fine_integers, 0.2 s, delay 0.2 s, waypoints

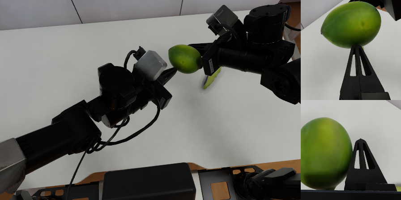R 351 -143 234, 58 64 -50, 71 -70 -7, 0. L 288 -85 238, 54 -80 -27, -83 -56 1, 0. Camera 66 -7 673, 34 -4 -94, -11 -99 0
35086,-14279,23435,-22300,-8807,-12413,0,28779,-8451,23825,18850,-9939,14256,0

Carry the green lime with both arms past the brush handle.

34616,-15800,24807,-22526,-8317,-12584,0,29286,-10325,25404,18242,-10289,14062,0
